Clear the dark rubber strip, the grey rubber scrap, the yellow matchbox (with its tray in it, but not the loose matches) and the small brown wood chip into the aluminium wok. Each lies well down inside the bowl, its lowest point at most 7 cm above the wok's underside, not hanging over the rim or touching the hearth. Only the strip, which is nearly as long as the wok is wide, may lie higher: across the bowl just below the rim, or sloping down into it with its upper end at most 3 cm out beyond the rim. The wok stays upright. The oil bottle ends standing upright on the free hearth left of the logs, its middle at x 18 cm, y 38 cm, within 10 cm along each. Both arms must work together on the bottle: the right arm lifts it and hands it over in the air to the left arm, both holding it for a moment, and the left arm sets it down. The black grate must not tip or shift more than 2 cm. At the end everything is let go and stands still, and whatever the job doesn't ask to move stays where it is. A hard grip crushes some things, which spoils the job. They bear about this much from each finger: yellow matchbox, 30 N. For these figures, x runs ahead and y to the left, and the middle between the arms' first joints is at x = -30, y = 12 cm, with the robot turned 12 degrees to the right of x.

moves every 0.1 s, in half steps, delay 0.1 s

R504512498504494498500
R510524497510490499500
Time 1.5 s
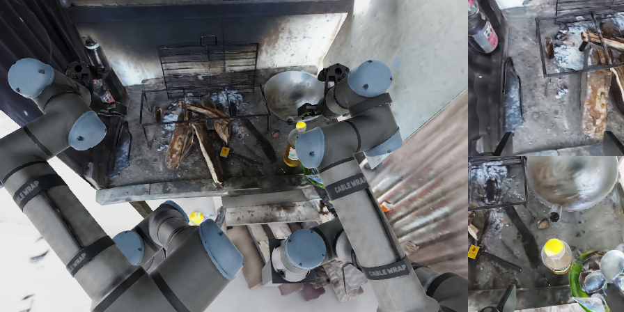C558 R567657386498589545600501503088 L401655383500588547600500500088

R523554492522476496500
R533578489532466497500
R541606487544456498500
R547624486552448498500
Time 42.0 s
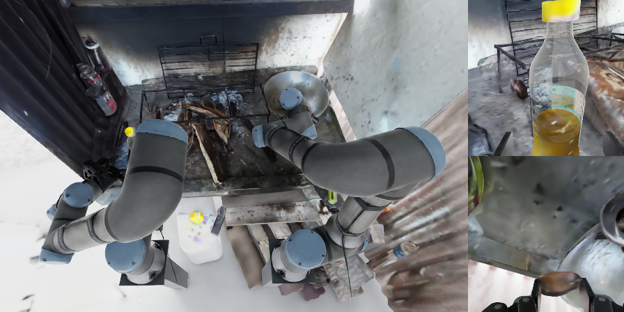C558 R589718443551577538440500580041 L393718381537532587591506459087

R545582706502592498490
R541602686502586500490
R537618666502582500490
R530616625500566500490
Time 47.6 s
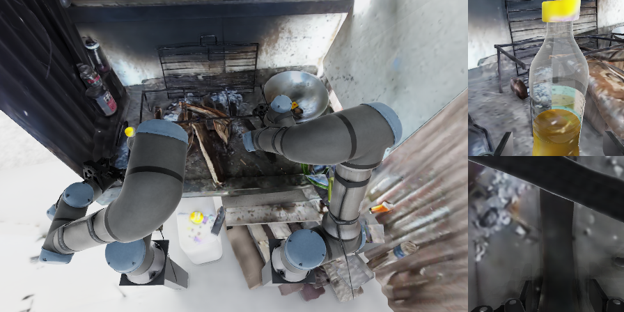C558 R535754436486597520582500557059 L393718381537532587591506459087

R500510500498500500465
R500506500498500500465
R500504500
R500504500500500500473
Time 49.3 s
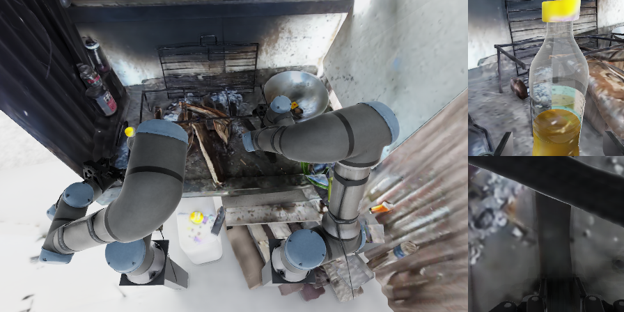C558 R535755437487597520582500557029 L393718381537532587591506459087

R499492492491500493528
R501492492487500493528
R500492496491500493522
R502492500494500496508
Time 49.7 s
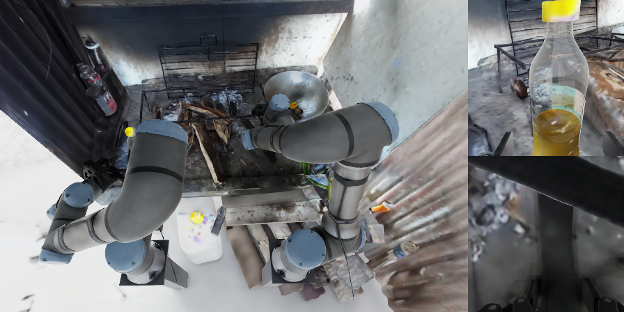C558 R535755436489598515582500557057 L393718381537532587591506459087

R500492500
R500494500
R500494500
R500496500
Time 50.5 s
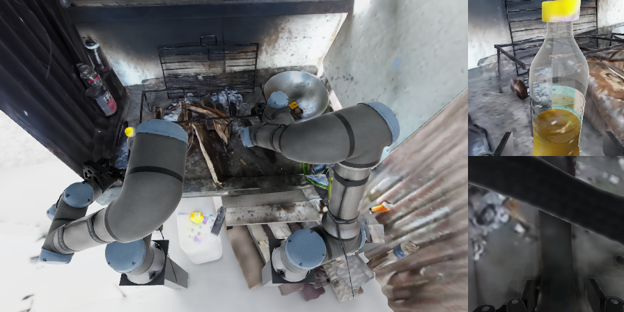C558 R535754436491599514582500557057 L393718381537532587591506459087

hold
R496508500
R494514502
R494516502
R496518500
R498514500
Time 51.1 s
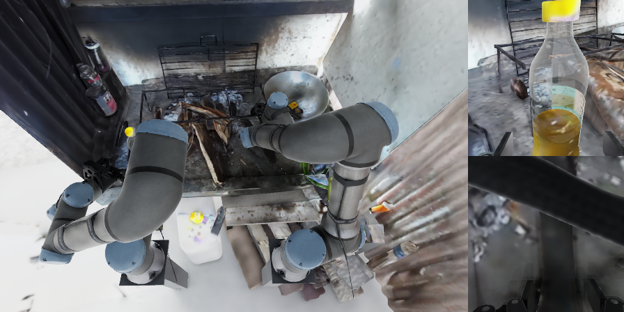C558 R535754436490598515582500557057 L393718381537532587591506459087

R498510500
R500508500500500500471
R500506500500500500471
R500504500500500500471
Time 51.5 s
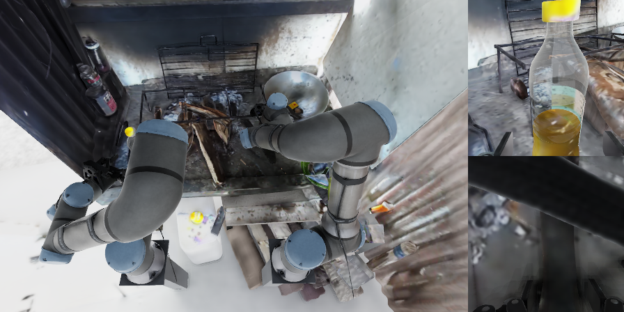C558 R535755436490598515582500557057 L393718381537532587591506459087

hold
R500502498498500500479
R502502498498500500489
R502500498498500500489
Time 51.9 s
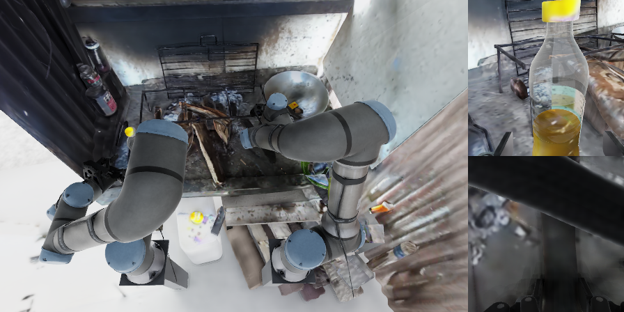C558 R534756436490598515582500557038 L393718381537532587591506459087

R505482488498500500489
R510462481
R522428448
R535394419
R548386376
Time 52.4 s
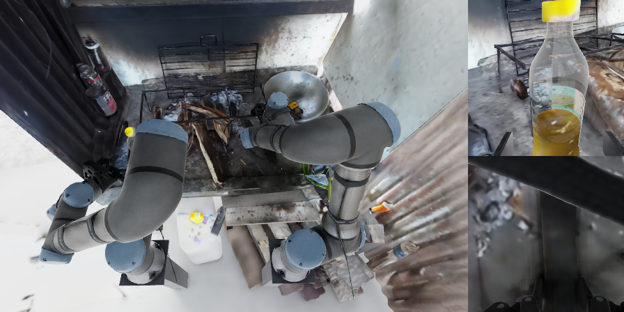C558 R536751433490599514582500557038 L393718381537532587591506459087

R559388340
R572390335
R579390338
R592372383502500502490
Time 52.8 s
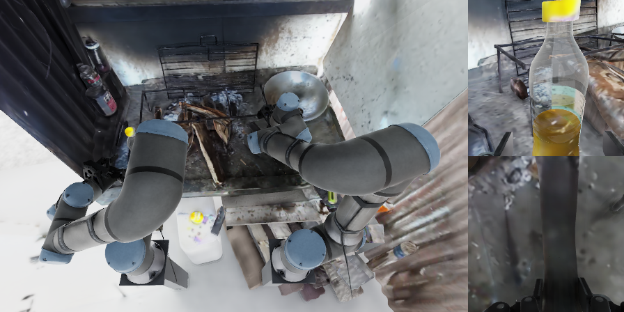C558 R542738417490599514582500557038 L393718381537532587591506459087

R601354424
R603348488
R605348539504500502490
R600368600
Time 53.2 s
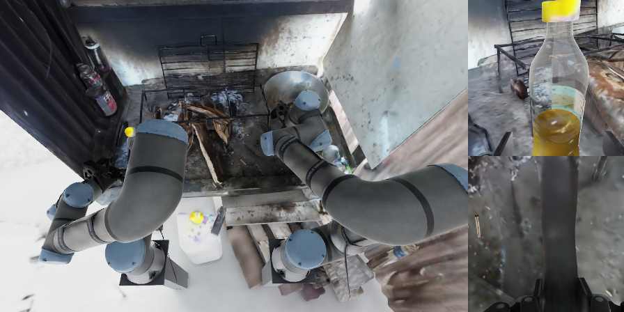C558 R555720408490598514582500557038 L393718381537532587591506459087

R595390644
R588422680
R580448703504500502490
R572474719
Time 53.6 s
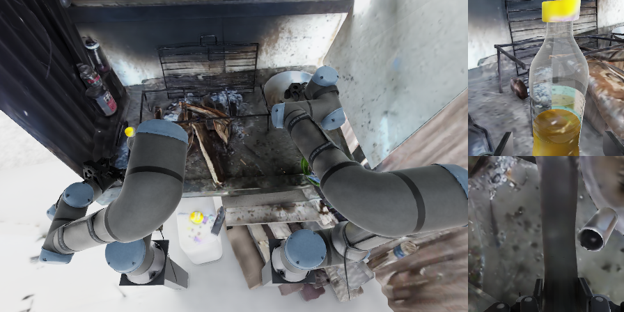C558 R566708425489598516582500557038 L393718381537532587591506459087

R566492726
R562512728
R560528728
R560554720502500502490
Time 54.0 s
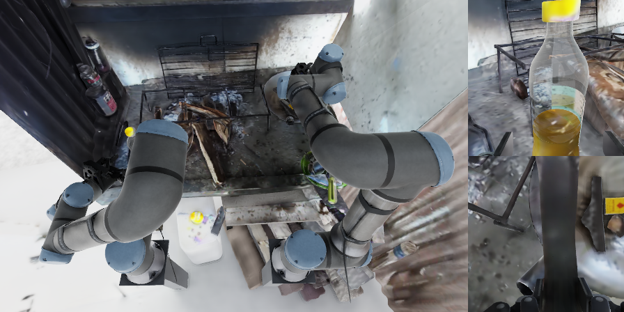C558 R573708453488598517582500557038 L393718381537532587591506459087

R559576713
R557602687
R555620665
R546620624
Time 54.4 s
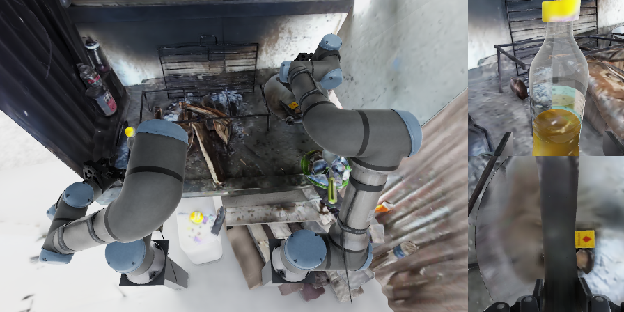C558 R579716475488598517582500557038 L393718381537532587591506459087

R539612593502500500490
R527590562
R521570540
R514544523
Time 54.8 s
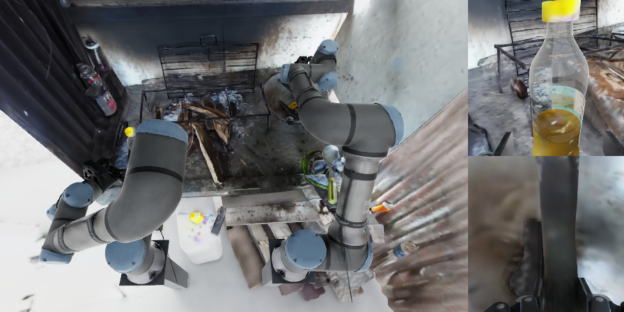C558 R584729487488598517582500557038 L393718381537532587591506459087

R509524513
R505512506
R504504504
hold
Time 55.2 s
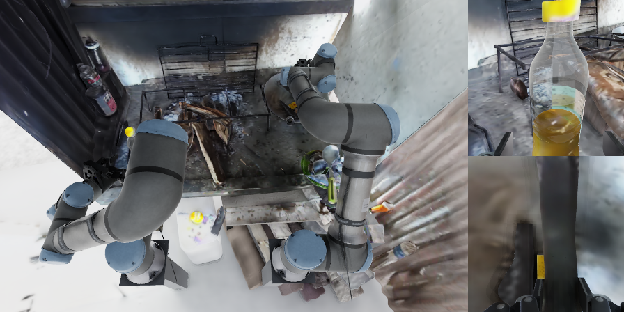C558 R585734490488598518582500557038 L393718381537532587591506459087

hold
R500496500
R498496500
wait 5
R500498500502500500524
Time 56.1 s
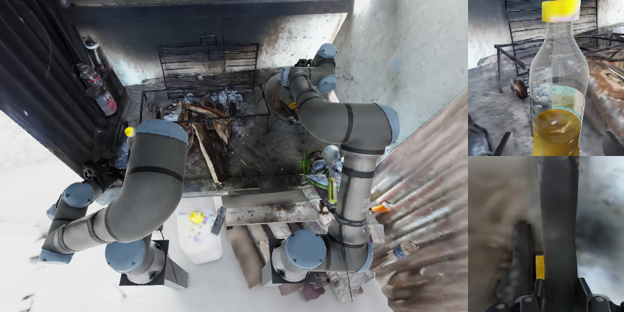C558 R585734490488598518582500557038 L393718381537532587591506459087

R500498500502500500524
R500478498502500500524
R500458498500500500524
R497408486500500500521
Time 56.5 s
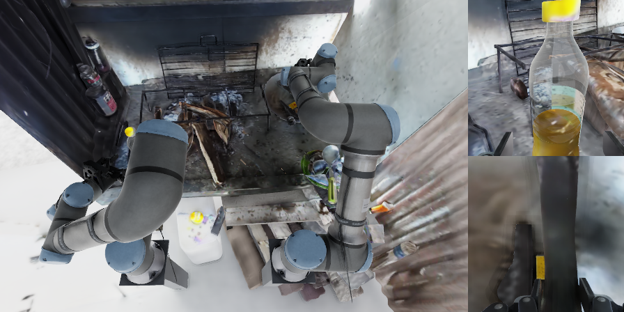C558 R585733490488598518582500557048 L393718381537532587591506459087

R496364474500500500506
R492344451
R489338433
R488366431
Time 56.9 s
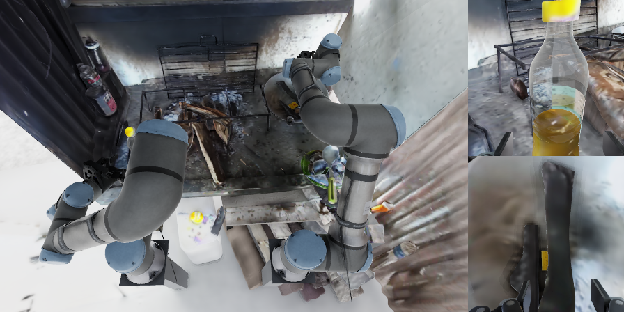C558 R585719487488597519582500557062 L393718381537532587591506459087

R489398433
R492436451
R495464467
R497482482
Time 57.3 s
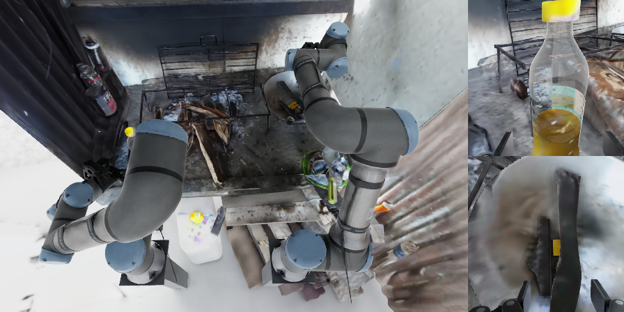C558 R583705479488597519582499557062 L393718381537532587591506459087

R499492490
R500498496
hold
hold
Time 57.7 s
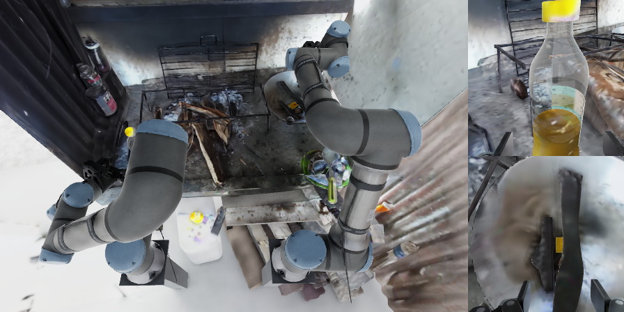C558 R583704478488597519582500557062 L393718381537532587591506459087

hold
hold
hold
hold
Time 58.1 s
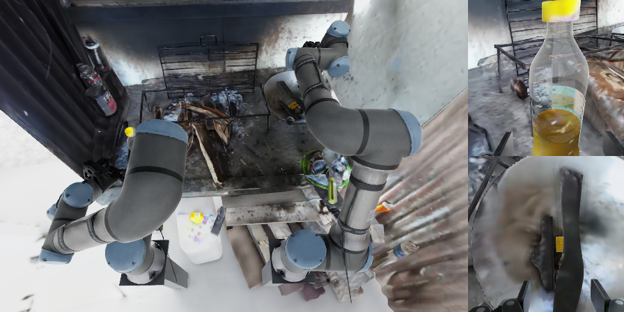C558 R583704478488597519582500557062 L393718381537532587591506459087

hold
hold
hold
hold
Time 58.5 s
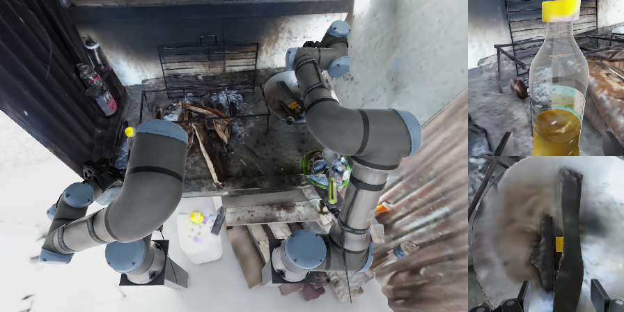C558 R583704478488597519582500557062 L393718381537532587591506459087

hold
hold
hold
hold
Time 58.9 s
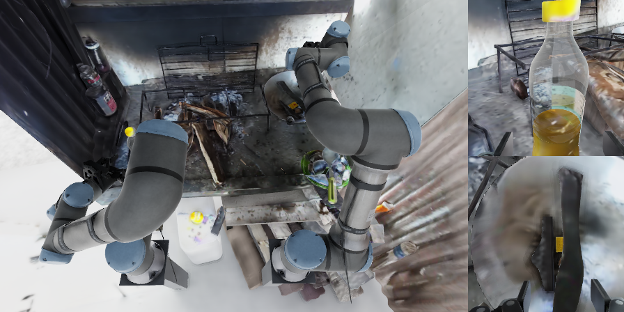C558 R583704478488597519582500557062 L393718381537532587591506459087

done
